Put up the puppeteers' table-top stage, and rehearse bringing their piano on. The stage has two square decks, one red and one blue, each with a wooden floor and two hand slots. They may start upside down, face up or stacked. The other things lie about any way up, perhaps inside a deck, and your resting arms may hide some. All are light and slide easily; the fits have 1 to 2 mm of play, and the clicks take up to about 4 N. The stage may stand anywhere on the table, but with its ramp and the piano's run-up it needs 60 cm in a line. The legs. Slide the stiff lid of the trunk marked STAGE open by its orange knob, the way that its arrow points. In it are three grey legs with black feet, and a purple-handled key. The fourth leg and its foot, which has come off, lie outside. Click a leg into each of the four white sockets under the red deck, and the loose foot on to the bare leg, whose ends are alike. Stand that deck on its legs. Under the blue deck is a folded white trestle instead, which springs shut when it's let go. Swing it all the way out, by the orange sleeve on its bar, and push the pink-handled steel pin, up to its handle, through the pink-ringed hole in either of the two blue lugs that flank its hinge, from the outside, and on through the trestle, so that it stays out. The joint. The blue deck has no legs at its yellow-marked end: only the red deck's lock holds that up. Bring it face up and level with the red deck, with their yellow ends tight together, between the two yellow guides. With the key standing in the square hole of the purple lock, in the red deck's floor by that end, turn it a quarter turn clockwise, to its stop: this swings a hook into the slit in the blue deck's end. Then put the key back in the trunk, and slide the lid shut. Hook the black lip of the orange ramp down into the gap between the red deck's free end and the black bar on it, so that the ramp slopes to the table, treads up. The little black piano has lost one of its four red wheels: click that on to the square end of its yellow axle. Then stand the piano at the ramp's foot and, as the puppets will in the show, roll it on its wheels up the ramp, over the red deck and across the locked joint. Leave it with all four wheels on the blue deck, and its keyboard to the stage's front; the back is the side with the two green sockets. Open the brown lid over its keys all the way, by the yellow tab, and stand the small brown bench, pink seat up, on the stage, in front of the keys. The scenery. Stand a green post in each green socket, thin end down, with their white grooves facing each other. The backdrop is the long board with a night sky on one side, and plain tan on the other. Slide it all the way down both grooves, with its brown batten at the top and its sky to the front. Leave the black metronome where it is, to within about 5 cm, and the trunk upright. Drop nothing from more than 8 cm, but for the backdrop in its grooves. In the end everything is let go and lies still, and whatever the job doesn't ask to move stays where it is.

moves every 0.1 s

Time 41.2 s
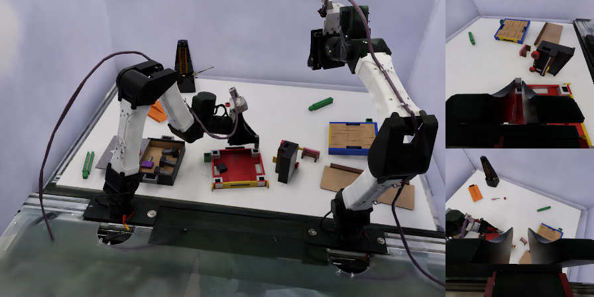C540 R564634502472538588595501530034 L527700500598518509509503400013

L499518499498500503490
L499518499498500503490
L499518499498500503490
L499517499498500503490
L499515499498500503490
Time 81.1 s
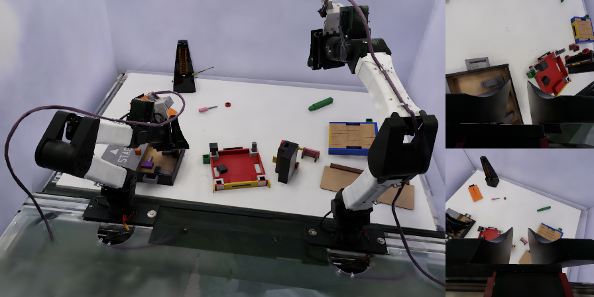C540 R564634502472538588595501530034 L468704494557551564582457462039

L493480513489474496500
L493482512488473496500
L493481512489473496500
L493482512489473495500
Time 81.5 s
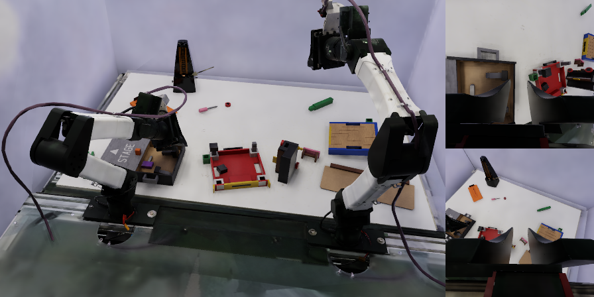C540 R564634502472538588595501530034 L465703495539563567589454492039

L493483511489473495500
L493484510488473495500
L494483510489474496500
L495484510489474496500
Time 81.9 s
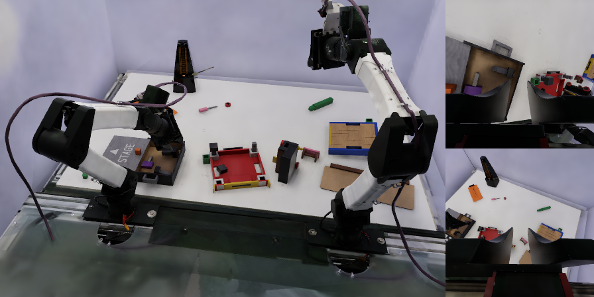C540 R564634502472538588595501530034 L462704496522574563588456520039

L495485510489473496500
L495486509489473496500
L495486509489473496500
L495487508489473496500
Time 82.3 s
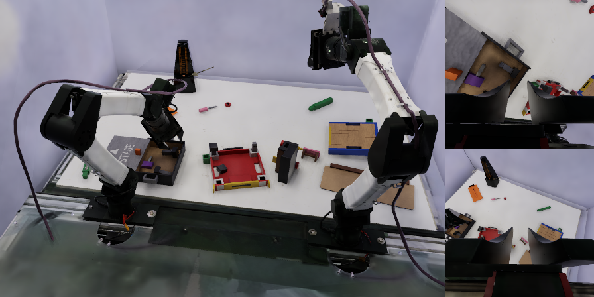C540 R564634502472538588595501530034 L460704496507584554580462547039

L495487507489473496500
L495489506489473497500
L495489506489473497500
L495490506489473497500
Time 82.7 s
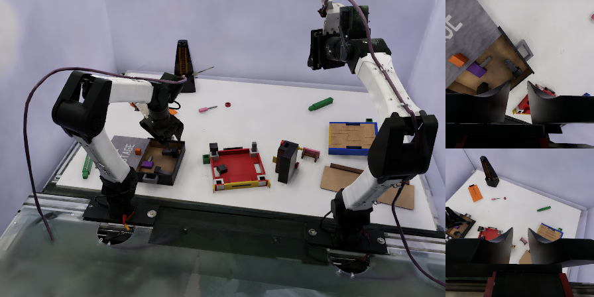C540 R564634502472538588595501530034 L459704497496591541567472569039

L495490506489473497500
L494491506489473498500
L493491505488472498500
L494492504488473498500
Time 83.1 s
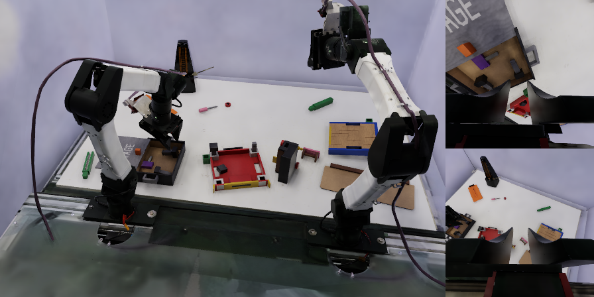C540 R564634502472538588595501530034 L457705498487596525549484586039

L495492503487472498500
L496493501487473498500
L498496500490478497500
L498498500493483497500
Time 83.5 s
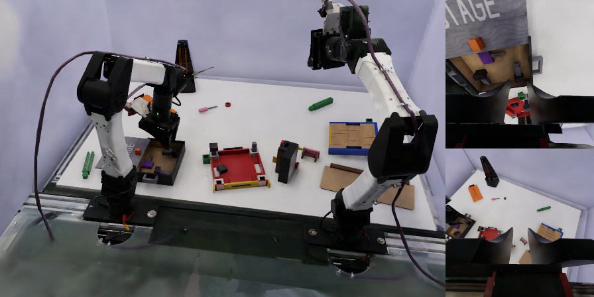C540 R564634502472538588595501530034 L455706498482598509529496596039

L499499500496488497500
L500498503498491497500
L501498505499492496500
L501499506499492496500
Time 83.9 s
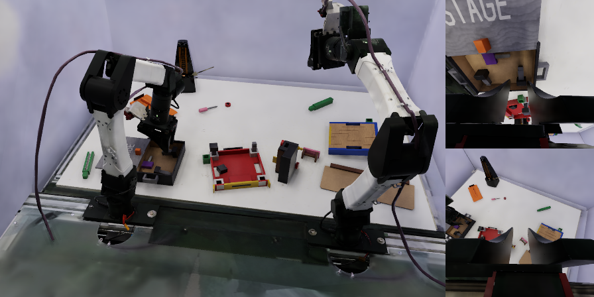C540 R564634502472538588595501530034 L453709497481598504522501598039

L501498506500493496500
L503496505501495497500
L504494506502496497500
L504493506502497497500
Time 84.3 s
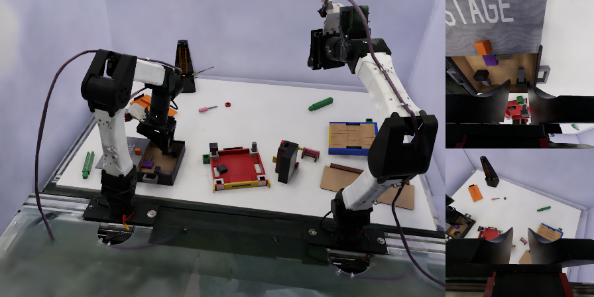C540 R564634502472538588595501530034 L453710497481598502519502598039

L504493506502497497500
L504493505502497497500
L504493505502497497500
L503494505502498498500
